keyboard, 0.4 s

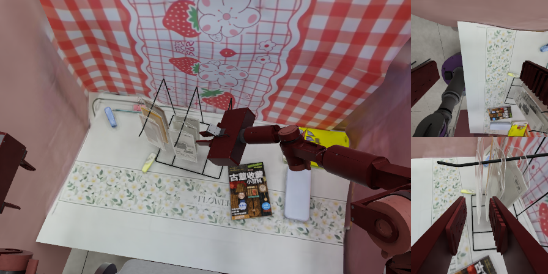R -9 871 392, -70 67 25, 35 1 94, 23. L -459 761 211, -1 100 1, 15 -1 99, 92. Camera 1146, 0 91 41, 100 0 0

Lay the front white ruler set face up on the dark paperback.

R> a11 f7 w6 e4 x2
